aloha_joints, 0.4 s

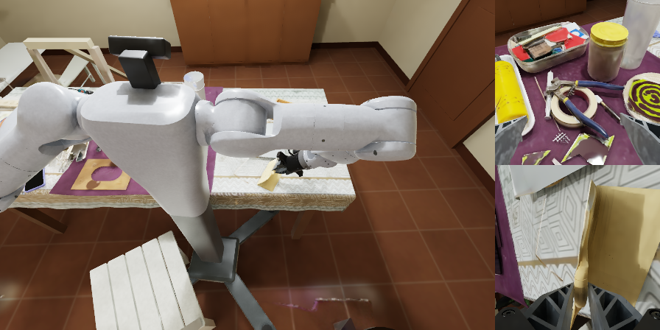R joints -64 7 7 -103 107 30 28, 197 -302 69, 12 65 -75, -14 -74 -66, 9. L joints 139 -43 -134 -112 -39 29 -38, 351 398 200, 74 -31 -60, -38 -92 1, 78. Camera -340 -248 821, 59 7 -80, 10 -99 -1
[2.432, -0.750, -2.340, -1.954, -0.689, 0.499, -0.659, 1.00, -1.125, 0.116, 0.127, -1.791, 1.869, 0.531, 0.489, 0.11]

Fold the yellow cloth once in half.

[2.432, -0.750, -2.340, -1.954, -0.689, 0.499, -0.659, 1.00, -1.149, 0.042, 0.101, -1.604, 1.787, 0.523, 0.686, 0.00]
